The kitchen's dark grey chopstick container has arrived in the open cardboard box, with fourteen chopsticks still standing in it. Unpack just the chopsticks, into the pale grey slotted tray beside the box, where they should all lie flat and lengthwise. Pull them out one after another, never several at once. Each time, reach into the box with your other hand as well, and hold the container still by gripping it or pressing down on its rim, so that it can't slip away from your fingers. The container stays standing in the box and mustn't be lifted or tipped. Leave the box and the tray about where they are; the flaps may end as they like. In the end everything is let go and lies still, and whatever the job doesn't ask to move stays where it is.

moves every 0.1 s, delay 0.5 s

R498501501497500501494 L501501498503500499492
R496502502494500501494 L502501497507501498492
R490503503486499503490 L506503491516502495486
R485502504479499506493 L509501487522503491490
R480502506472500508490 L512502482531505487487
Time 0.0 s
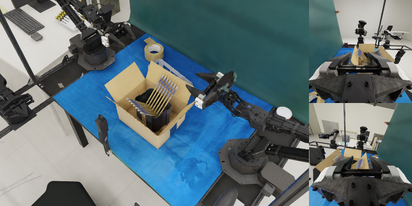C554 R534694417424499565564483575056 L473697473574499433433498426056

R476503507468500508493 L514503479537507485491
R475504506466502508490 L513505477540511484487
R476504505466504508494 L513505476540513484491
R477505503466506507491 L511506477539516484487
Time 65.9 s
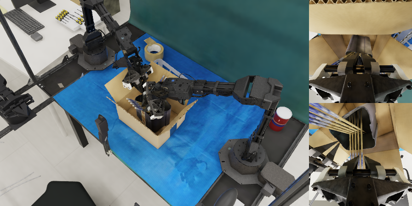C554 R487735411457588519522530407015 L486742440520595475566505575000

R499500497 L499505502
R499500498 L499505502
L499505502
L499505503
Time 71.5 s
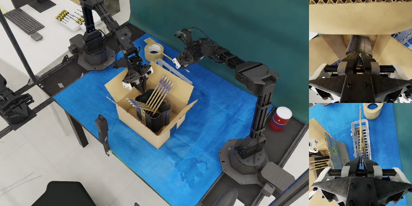C554 R531733473464589528580515558004 L486742440520595475566505575000

R500507500499500499496 L499505502
R502516500498501498496 L499505502
R503533499496501496496 L499505502
R504547498494501495496 L499505502
R502553497494501495497 L499505502
R499551496495500495496 L499505502
R497544496499499496496 L499505502
R495539496503499498496 L499505502
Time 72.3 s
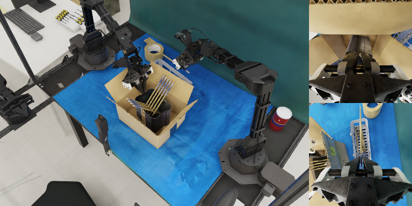C554 R531737473465589527580514558004 L486742440520595475566505575000

R493532495507499501497 L499505502
R493528495510498502497 L499505502
R494520496509499503496 L499505503
R494515496507499503497 L499505502
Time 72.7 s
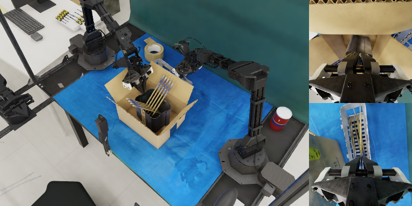C554 R533754473470593522582513556004 L486742440520595475566505575000

R496509496503499502514 L499505502
R496504496501499500512 L499505502
R496503496500499500509 L499505502
R496503496 L499505502
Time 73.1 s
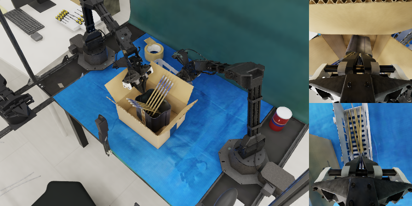C554 R532765473469590530582509557004 L486742440520595475566505575000

R497502496 L499505502
R497501496 L499505502
R497493497 L499505502
R498486498 L499505502
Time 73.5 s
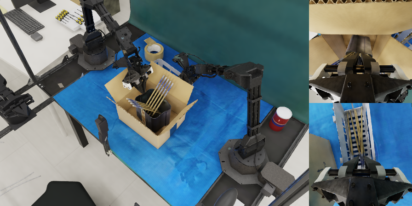C554 R532767473467588534581508558014 L486742440520595475566505575000

R501466502 L499505502
R502445507 L499505502
R506435513504494499500 L499505502
R512436516504488497500 L499505502
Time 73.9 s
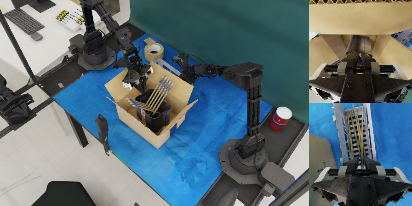C554 R532768472467588534581508558014 L486742440520595475566505575000

R513438508506480492500 L499505502
R511438501508474489500 L499505502
R501439488510470486500 L499505502
R495442480510469484500 L499505502
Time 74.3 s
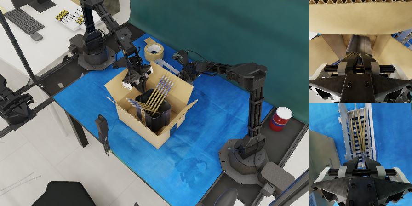C554 R532760471468590531580508560014 L486742440520595475566505575000

R487446473511469483500 L499505502
R484449469511468482500 L499505502
R484451468512468482500 L499505502
R484454467512469482500 L499505502
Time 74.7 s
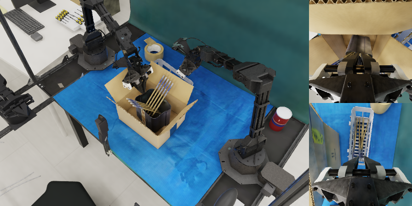C554 R536742471471592526561497579014 L486742440520595475566505575000

R483462465512469483500 L499505503
R482469464512469483500 L499505502
R481480462512469482500 L499505502
R481491460512470481500 L499505503
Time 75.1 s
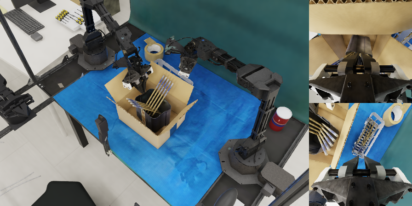C554 R533729463480595526528480594014 L486742440520595475566505575000

R480501459511469481500 L499505502
R480505459511469481500 L499505502
R483510465510472482500 L499505502
R485514470509475484500 L499505502
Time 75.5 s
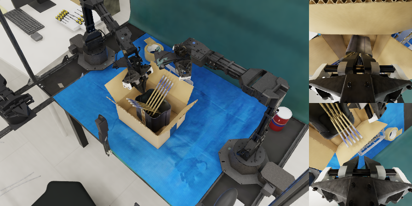C554 R525717449492594533478466591014 L486742440520595475566505575000

R490520485507481488500 L499505502
R492526497506486491500 L499505502
R496525506503493495500 L499505502
R499521509502497497500 L499505502
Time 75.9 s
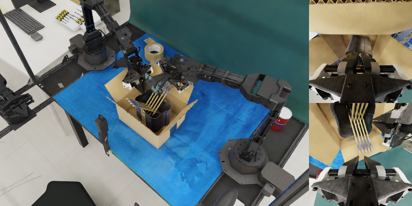C554 R517718435499590543438466570014 L486742440520595475566505575000

R501512507 L499505502
R502506505 L499505502
R503503504 L499505502
R503503504 L499505503
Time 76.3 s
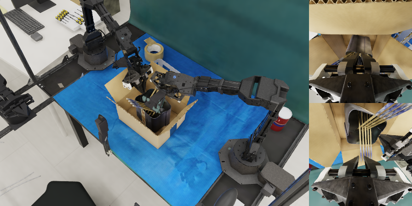C554 R513725429500587550419470551014 L486742440520595475566505575000

R503502504 L499505502
R503502504 L499505502
R503501504 L499505503
R502501502 L499505502
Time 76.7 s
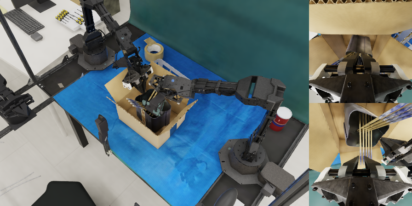C554 R512729430499586551417471548014 L486742440520595475566505575000

L499505503
L499505502
L499505503
L499505502
L499505502
R501507503 L499505502
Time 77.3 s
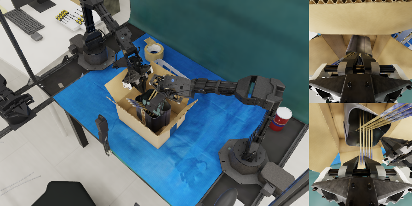C554 R512729431500586551418471549014 L486742440520595475566505575000

R502513507 L499505502
R503517509 L499505502
R503518510 L499505502
R502515508 L499505502
R502512506 L499505502
R501506503 L499505502
R501503501 L499505502
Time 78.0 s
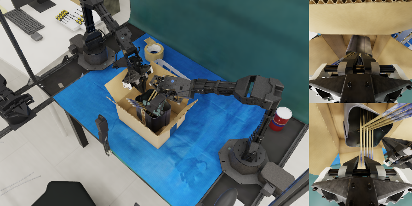C554 R513732432501586551418471549014 L486742440520595475566505575000

L499505502
L499505502
L499505502
L499505502
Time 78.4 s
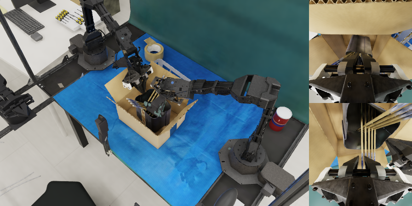C554 R514737434501586551418471549014 L486742440520595475566505575000

L499505502
L499505502
L499505503
L499505502
L499505502
L499505502
L499505502
R500500500499500500485 L499505502
R500500500500500500485 L499505502
R500500500500500500495 L499505502
L499505502
L499505502
L499505502
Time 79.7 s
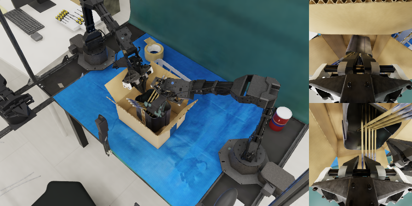C554 R514737435501586551418471549010 L486742440520595475566505575000

R502493502 L499505502
R505486504 L499505502
R510471508 L499505502
R514458513 L499505502
R519448514 L499505502
R520444513500501503497 L499505502
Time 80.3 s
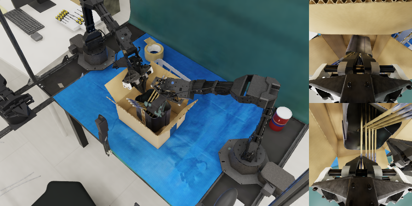C554 R514737435501586551418471549004 L486742440520595475566505575000

R525447513496506507497 L499505502
R528450513493511512497 L499505502
R530459517490519519497 L499505502
R530464519489524523497 L499505502
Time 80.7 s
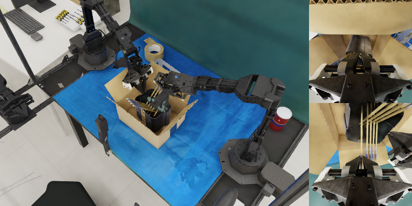C554 R518732436502587550417474549004 L486742440520595475566505575000

R528470520488527526497 L499505502
R526474520488527526497 L499505502
R522477520488528527497 L499505502
R520479520488528527497 L499505502
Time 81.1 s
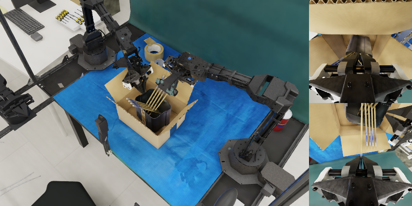C554 R528715441500590544424472558004 L486742440520595475566505575000

R512487521488529524497 L499505502
R504495522487529522497 L499505502
R491513524487530518497 L499505502
R483525525486531516497 L499505502
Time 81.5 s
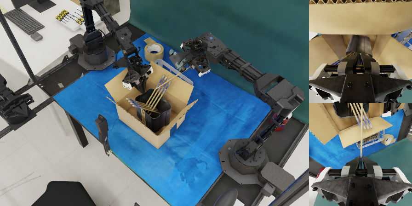C554 R538708448489594533451466580004 L486742440520595475566505575000

R477534527486532514497 L499505502
R475538528486532512497 L499505502
R475538528487531511497 L499505502
R474537527488530510497 L499505502
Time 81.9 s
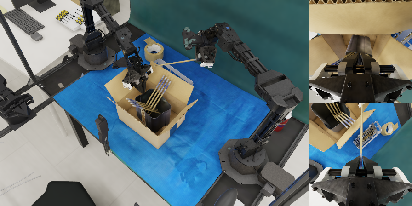C554 R545705455473593525493472596004 L486742440520595475566505575000

R476531523490525509497 L499505502
R477526520492521508497 L499505502
R480515513495513506497 L499505503
R484507509497508505497 L499505502
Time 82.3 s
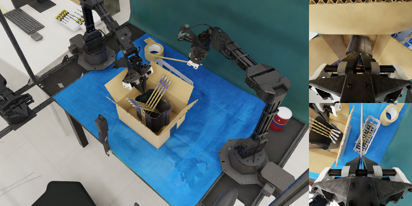C554 R539720464468593519541495591004 L486742440520595475566505575000

R488498506500504504497 L499505502
R490494503501501503497 L499505502
R491493502502500502497 L499505502
R491492502502500502497 L499505502
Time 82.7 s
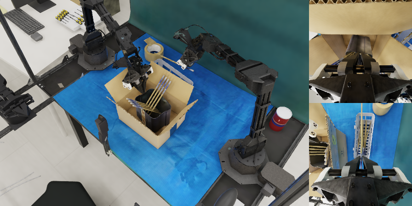C554 R534733471467593517567511573004 L486742440520595475566505575000

R491492502502499502497 L499505503
R492492502502499502497 L499505503
R493494501 L499505502
R496497500 L499505502
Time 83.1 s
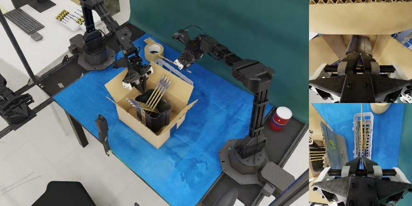C554 R533736472466593516571514569004 L486742440520595475566505575000

R498498500 L499505502
L499505502
L499505502
L499505502
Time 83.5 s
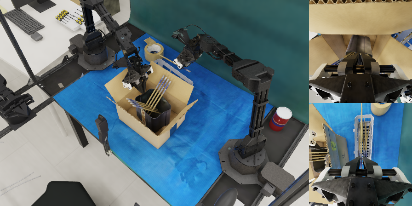C554 R531735472465592517571514569004 L486742440520595475566505575000

L499505503
L499505502
R502507500499500499497 L499505502
R502514499498499499497 L499505502
R504533498496497496497 L499505502
R507550495494496494497 L499505503
R506557493494497493497 L499505503
R503556493495498493497 L499505502
R500550493499499496497 L499505502
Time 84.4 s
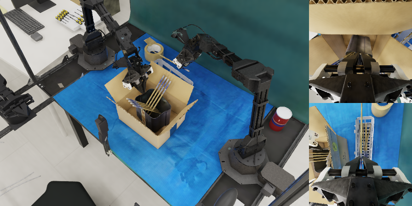C554 R530734472464592517570514570004 L486742440520595475566505575000

R498544493502499498497 L499505503
R499538494506499501497 L499505502
R500534494508499503497 L499505502
R501527495506499503497 L499505502
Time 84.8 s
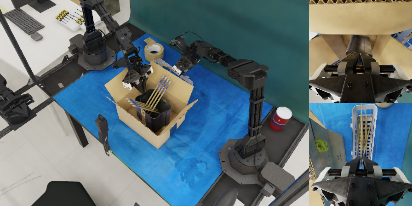C554 R531748472468594513569514571004 L486742440520595475566505575000

R502521495504500503497 L499505503
R502515494501500501514 L499505503
R503511495499500500513 L498506502
R504509495498500499509 L499505502
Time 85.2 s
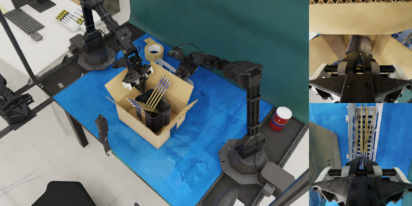C554 R530760472469594516568510572004 L486742440520595475566505575000

R504508494 L498506502
R504508494 L499505503
R504508494 L499505503
R504499497 L499505503
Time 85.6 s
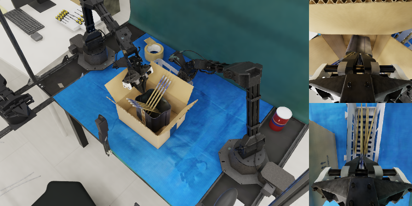C554 R529765472465590524567507574010 L486742440520595475566505575000

R503490499 L499505503
R504469501 L499505502
R503449505 L499505502
R505435510500504503500 L499505502
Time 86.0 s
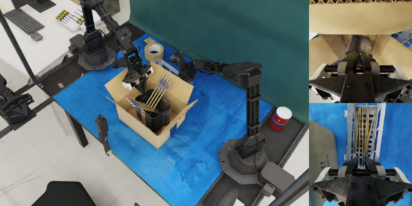C554 R530766472465591523567507574015 L486742440520595475566505575000

R509433512497508505500 L499505503
R507433505492517507500 L499505502
R502431497488524509500 L499505502
R492435486487528509500 L499505502
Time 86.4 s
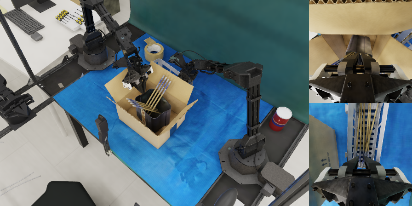C554 R531764469466592519567509574015 L486742440520595475566505575000

R487438478487529508500 L499505502
R482444473488529508500 L499505502
R478447469488528508500 L499505502
R476453466488529508500 L499505502
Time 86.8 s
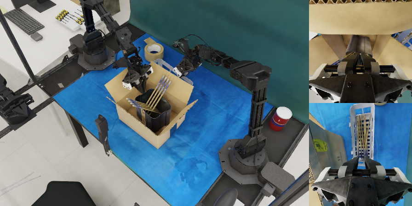C554 R532745470464592516576519562015 L486742440520595475566505575000

R476458465488529508500 L499505502
R474471462488529507500 L499505502
R473481458487529507500 L499505503
R471492455486529507500 L499505502
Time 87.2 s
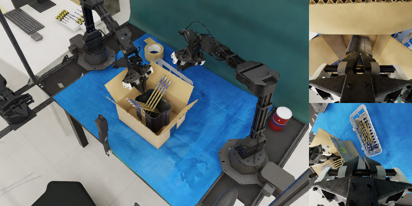C554 R528728462461591512591535523015 L486742440520595475566505575000

R471497455487529508500 L499505503
R470501455487529508500 L499505503
R470503455487529507500 L499505503
R470505455487528507500 L499505502
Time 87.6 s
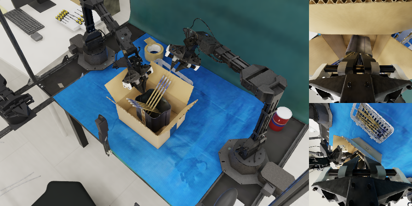C554 R519717450458590512587544479015 L486742440520595475566505575000

R469507455487528507500 L499505502
R470511460489526507500 L499505502
R470514465490523506500 L499505503
R473519476494516504500 L499505502
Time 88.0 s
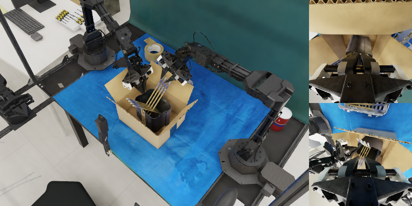C554 R508717434454588512566543439015 L486742440520595475566505575000

R476526487496510502500 L499505502
R483526496498505500500 L499505502
R489522501 L499505502
R495513502 L499505503
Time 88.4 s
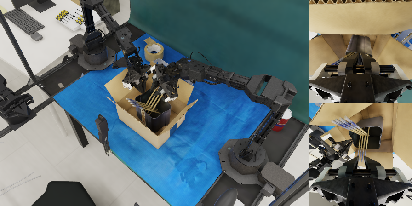C554 R496720419451586514535534413015 L486742440520595475566505575000

R499508501 L499505502
R500505499 L499505502
R500504500 L499505502
R500504500 L499505503
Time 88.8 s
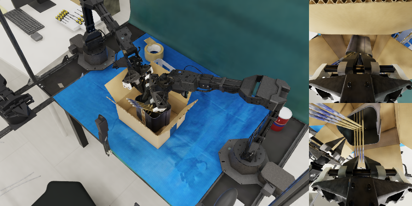C554 R488726414450585516522530407015 L486742440520595475566505575000

R500504500 L499505502
R500502499 L499505503
L499505502
L499505502
L499505502
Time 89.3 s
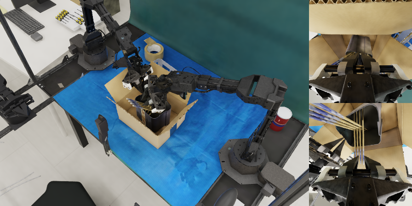C554 R487728414450585516522530407015 L486742440520595475566505575000

L499505502
L499505502
L499505502
R497507499 L499505502
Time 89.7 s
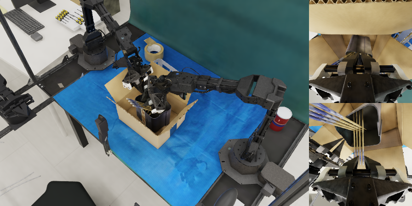C554 R487729414450585516522530407015 L486742440520595475566505575000

R494514499500499500500 L499505502
R492517497 L499505503
R491518497 L499505502
R492514498 L499505502
R494512498 L499505503
R497506499 L499505502
R498502499 L499505502
L499505502
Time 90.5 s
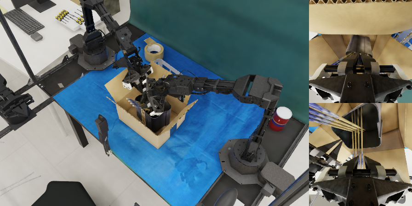C554 R486734414451586516523530407015 L486742440520595475566505575000

L499505502
L499505502
L499505503
L499505502
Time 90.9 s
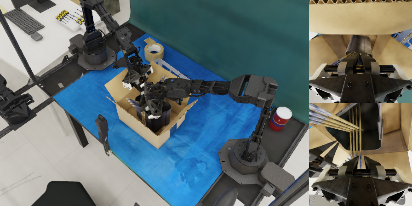C554 R484738413451586516523530408015 L486742440520595475566505575000

L499505503
L499505503
L499505502
L499505503
L499505502
L499505502
R500499501500500500485 L499505502
R500499501500500500485 L499505502
R500499501500500500495 L499505503
L499505503
L499505503
L499505502
R498493499 L499505503
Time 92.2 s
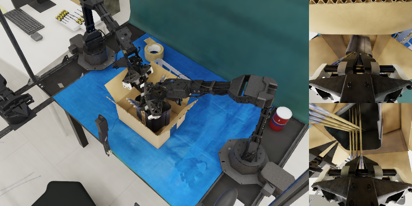C554 R484738413450585516523530408004 L486742440520595475566505575000

R495486498 L499505502
R489472493 L499505502
R485463489 L499505502
R483452483 L499505503
R483444481 L499505502
R488441482504495499497 L498506502
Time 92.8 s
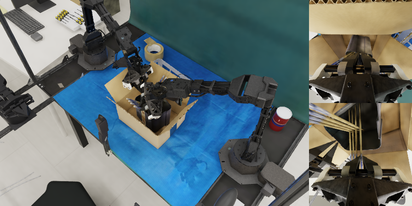C554 R484737413451586515523529407004 L486742440520595475566505575000

R494442485506492497497 L499505502
R504445498512485494497 L499505503
R511448510517480493497 L499505503
R519455525520476492497 L499505503
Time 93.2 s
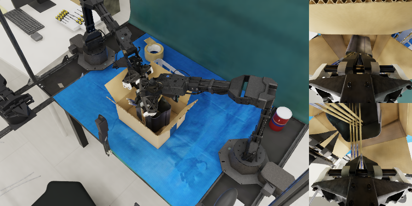C554 R479727409452587515523528407004 L486742440520595475566505575000

R524461533521474492497 L499505503
R533473545521474492497 L499505502
R538482552520474493497 L499505502
R543496556518473493497 L499505502
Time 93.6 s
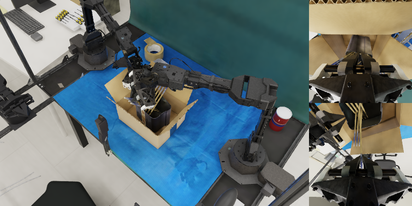C554 R478710405456588516537534414004 L486742440520595475566505575000

R545510556515472493497 L499505503
R545519556512473494497 L499505502
R545523555511474494497 L498506502
R544525554510474495497 L499505502
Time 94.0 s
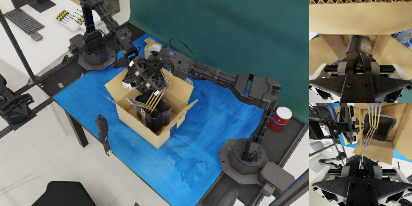C554 R484701413460589522565544438004 L486742440520595475566505575000

R544527553510473494497 L499505503
R542534552509473493497 L499505503
R541536551509474493497 L499505503
R537541547509474493497 L499505503
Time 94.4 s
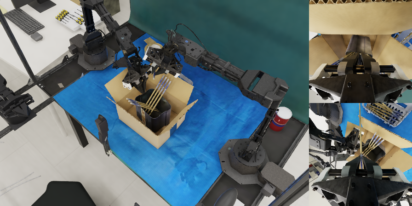C554 R501705435460588524587545481004 L486742440520595475566505575000

R533543543509474494497 L499505503
R526540534508478495497 L499505503
R521534528507482496497 L499505502
R514524519505488498497 L498506502
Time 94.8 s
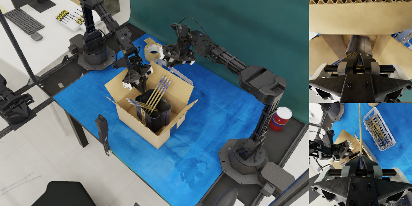C554 R516714454459589521591537521004 L486742440520595475566505575000

R509517513503493499497 L499505503
R505508507501497500497 L499505503
R502503503 L499505503
R501500502 L499505502
